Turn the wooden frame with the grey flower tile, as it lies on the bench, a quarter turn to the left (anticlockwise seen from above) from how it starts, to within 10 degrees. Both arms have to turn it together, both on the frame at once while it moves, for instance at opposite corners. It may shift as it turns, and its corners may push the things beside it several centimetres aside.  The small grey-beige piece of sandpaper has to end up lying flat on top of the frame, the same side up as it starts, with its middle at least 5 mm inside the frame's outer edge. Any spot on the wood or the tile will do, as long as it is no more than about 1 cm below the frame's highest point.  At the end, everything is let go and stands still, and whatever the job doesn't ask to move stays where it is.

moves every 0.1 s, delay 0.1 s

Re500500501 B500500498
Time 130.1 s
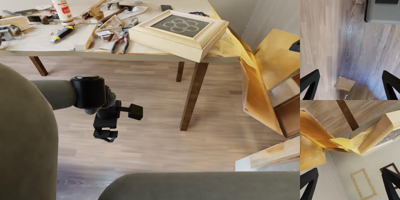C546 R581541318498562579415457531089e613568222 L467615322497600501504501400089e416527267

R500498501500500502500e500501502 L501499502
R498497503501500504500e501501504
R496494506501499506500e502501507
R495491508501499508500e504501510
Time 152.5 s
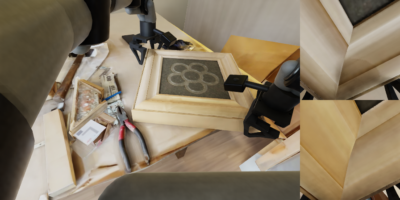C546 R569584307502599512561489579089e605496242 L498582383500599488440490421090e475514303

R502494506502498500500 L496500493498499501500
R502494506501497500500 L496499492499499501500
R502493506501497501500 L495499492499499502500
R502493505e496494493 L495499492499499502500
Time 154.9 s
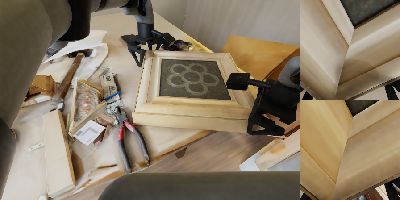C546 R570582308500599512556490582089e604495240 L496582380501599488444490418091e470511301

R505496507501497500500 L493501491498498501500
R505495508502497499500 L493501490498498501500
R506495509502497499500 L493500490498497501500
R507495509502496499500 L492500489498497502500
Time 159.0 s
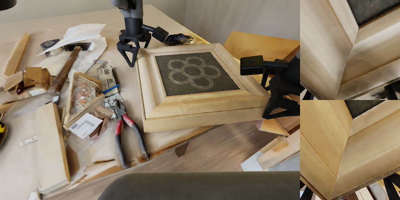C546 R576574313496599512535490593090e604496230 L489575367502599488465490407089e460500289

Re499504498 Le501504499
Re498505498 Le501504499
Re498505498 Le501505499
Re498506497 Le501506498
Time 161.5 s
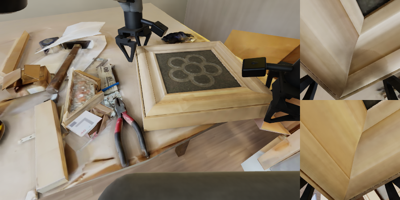C546 R572572311497599513541489591090e601494229 L485570369501599486459488410089e457498291

R497502505 L500505495
R497501504 L498503498
R498499505 L498502496
R498498506501498500500 L497502494
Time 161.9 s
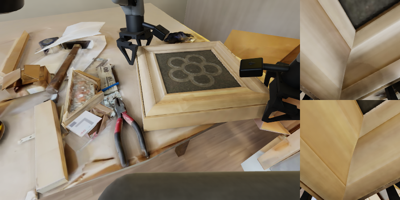C546 R572572312498599513541489591090e600493231 L485571368501599487459489409089e457498290

R499498505501497500500 L497501493500498499500
R499499504501497500500 L497501492499497500500
R500498504501497500500 L497501491498497500500e501494494
R500498504501496500500 L496501491499498500500e502494494
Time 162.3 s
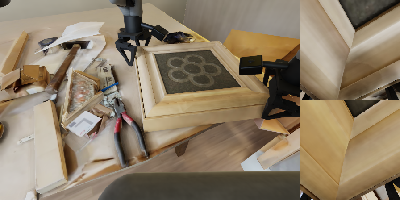C546 R572571314497599514538488592090e600493231 L484571366503599488463489408091e456496288

R501498504500496500500 L496501491499498501500
R501497506501496500500 L496501490499498501500
R502497507502496500500 L496501488498497500500
R502497507502496499500 L496501488498497500500
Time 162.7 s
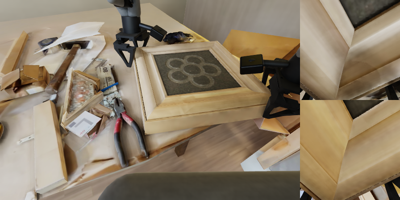C546 R572571314496599512534490594090e600493231 L483570364503599488466490406091e455494286

R502497508502496499500 L496502488499496500500
R503497509502496499500 L496502488499496500500
R504497510502495500500 L496502487498496500500
R504497510502495500500 L496502486498496500500
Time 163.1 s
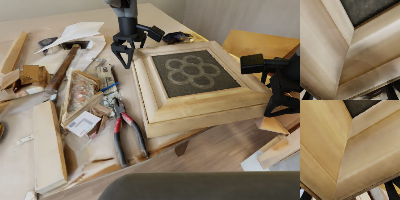C546 R572571315495599510529491595090e600493231 L481570361504599489471490405091e454492283

R505496511503495499500 L496502484498496500500
R505496512503494499500 L496502483498495500500
R504497512502494499500 L497503483498495500500
R504497512502494499500 L498503483498495500500
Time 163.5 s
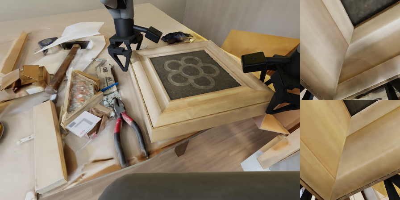C546 R574570318494599510522491597090e600493232 L479570356504599489479490403091e452489279

R503496513503493499500 L498503482498495500500
R504496514503493499500 L498503481498495500500
R503496514503494499500 L499503481498495500500
R503496514503494499500 L499504481497495499500
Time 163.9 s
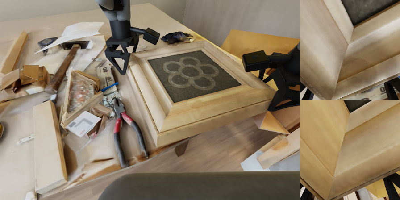C546 R575570320494599509515492599090e600493233 L477569352504599490486491401091e450487276

R502496515504494500500 L500504481497495499500
R503496515504494500500 L501504480497495499500
R503496515503493499500 L501504480498495500500
R502495515503493499500 L502504479497495500500
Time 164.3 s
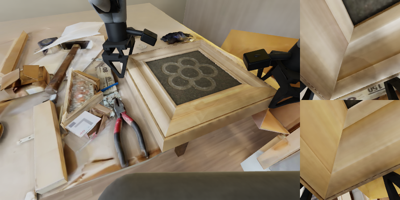C546 R576570323492599509507492599091e601493235 L476569348506599491494491401091e449486272

R502495515504494499500 L503504479497495499500
R501495516504494499500 L503504479497496499500
R501495516504493499500 L504504479497496499500
R500495517504493500500 L504504479497495499500
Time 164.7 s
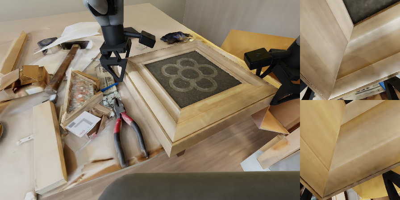C546 R577570325492599508500492600091e601493237 L474569343506599491502491400091e447484268

R499494516504493500500 L505504478497495499500e493499491
R499494516504493500500 L506504478497496499500e493500492
R498495515504493500500 L505506478497496499500
R498495516504493500500 L506505478497495499500
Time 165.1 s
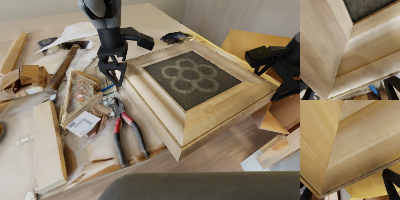C546 R578570328491599507492492599091e601493239 L474569338507599492510492401091e445483264

R499494518504493499500 L508505478497495498500
R499494520505494499500 L509504478496496498500
R497493519505493500500 L509505478496496498495
R496493518505493501500 L509505477496496499495
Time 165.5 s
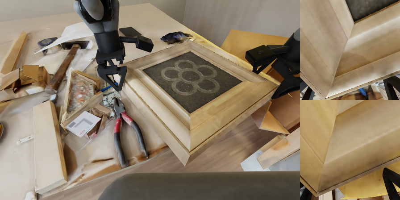C546 R579570331491599506484493598091e601493242 L473569333508599493519492402089e444482261

R495494518505493501500 L510505477496496498495
R495494518505493501500 L511505477496496498500
R494493518505492501500 L512505477496496498500
R500500500500500500500 L500500500500500500500 B500500500
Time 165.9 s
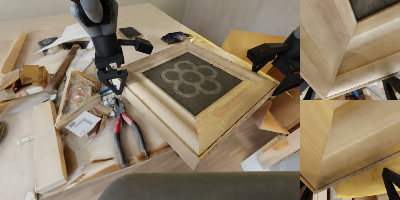C546 R580569333490599506479492597090e601493244 L473569329508599493526492404088e444481258

R500500500500500500500 L500500500500500500500 B500500500
R498499495 L502500499
R498500497 L500503497
R499500498 L500503497
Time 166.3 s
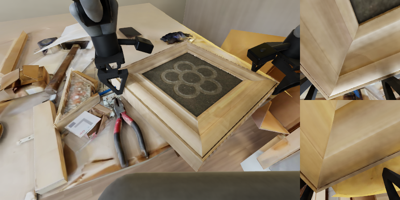C546 R580569333490599506479492597090e601493244 L474568329509599494525492404085e444481258

R498501499 L501503497
R498501499 L501503497
R498501499 L500503497
R498501499 L500503497
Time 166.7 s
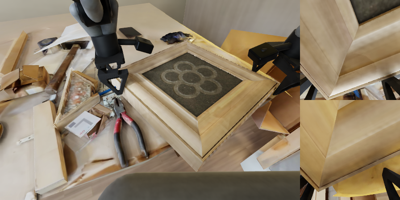C546 R580569332490599506479492597090e601493243 L474568329508599494526492404085e444481258

L501502498
L501502498
L501502498
L501502498e487508504
L501502498e475516507
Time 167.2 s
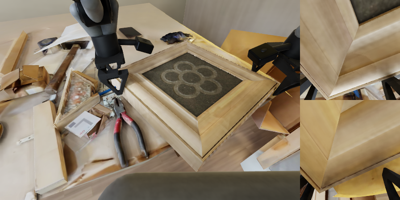C546 R580569332490599506478492597090e601493243 L474568329507600495526493404085e441483258

L501502499e470522510
L501502498e471524510
L501502498e473525511
L501503498e475527512
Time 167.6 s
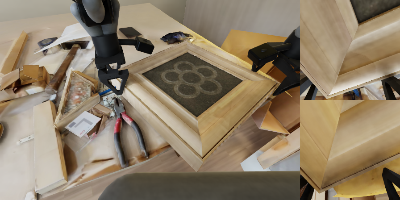C546 R580569332490599506478492597090e601493243 L474568329507600495526493404086e431491262

L500504498e481523510
L501504498
L500503498
L499503498
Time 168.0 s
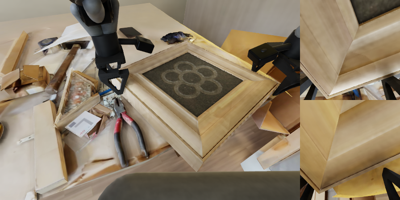C546 R580569332490599506478492597090e601493243 L474568329508600494527492404086e427495264

L499503498
L499502498
L500502499
L500502499
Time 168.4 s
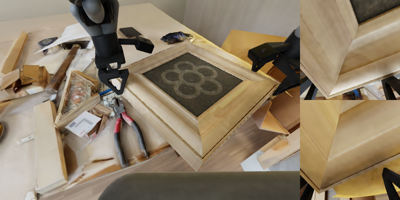C546 R580569332490599506478492597090e601493243 L474568329508600494526492404086e426496264

hold
hold
hold
R503500497 L497500503
R506500493 L494500506
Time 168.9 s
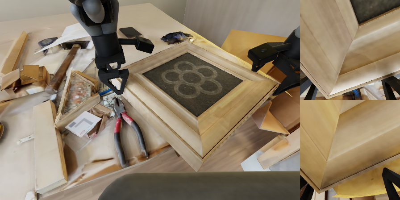C546 R580569331490599506478491597090e601493242 L474568329508599494526492404086e426496264

R502500491501503500500 L494500507500503500500
R496501491502505500500 L494500508500505500500
R492502493502506500500 L495500508500505500500
R494503494502506500500 L495500508500505500500
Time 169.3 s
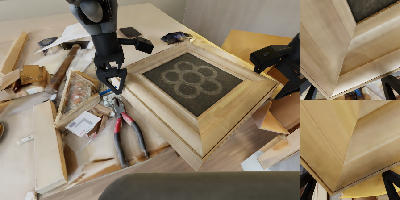C546 R579569328491599509481490598090e601494239 L474568329509599490519488403086e426496264

R495507495501505500500 L496500508501506500500
R495509497501503500500 L496500507501505500500
R496507501 L497500504
R495505501 L499499502
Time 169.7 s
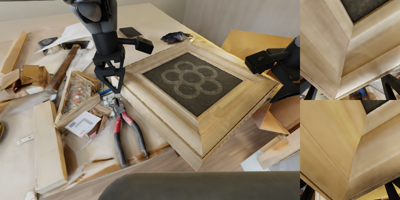C546 R577571328491599512486487598090e601494237 L474568330509599488512487402086e426496264

R496503502 L499499501
R496502502 L500500501
R497501503 L501500498
R497501503498500501500 L502499496501498500500
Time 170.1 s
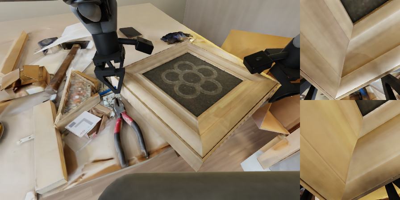C546 R577571328492599512486487598090e601493238 L474568330509599489513488401086e426496264

R498500504498499501500 L502499493
R499499504499498501500 L503499491500498500500
R500499503499498500500 L503499491500498500500
R501499503499498500500 L504500491499498499500
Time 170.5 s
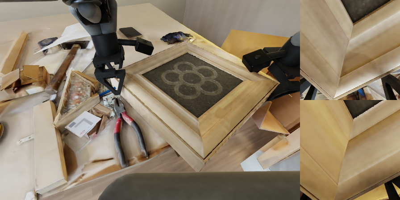C546 R576571330491599511484487598090e601493240 L474568328508599491516489402086e426496263

R500498505500497500500 L505500490499497499500
R501496506500497500500 L506499489
R501496507500497500500 L506499488499498499500
R501496508501497500500 L507499488499498499500
